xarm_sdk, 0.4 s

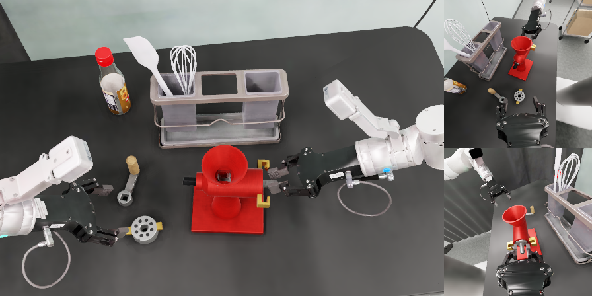R 432 -92 122, 5 91 -41, 94 -18 -28, 23. L 402 176 144, 22 -69 -69, -95 -30 -1, 69. Camera 100 42 841, 49 -6 -87, -13 -99 0
right.set_servo_cartesian([432.2, -91.6, 121.8, -145.6, -59.9, 48.3])
right.set_gripper_position(282)
left.set_servo_cartesian([402.0, 176.1, 143.9, -179.4, -46.3, -72.9])
left.set_gripper_position(833)

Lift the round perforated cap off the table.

right.set_servo_cartesian([404.1, -90.1, 147.8, -114.4, -66.4, 12.9])
right.set_gripper_position(850)
left.set_servo_cartesian([402.1, 178.7, 105.8, -179.8, -44.8, -72.6])
left.set_gripper_position(845)
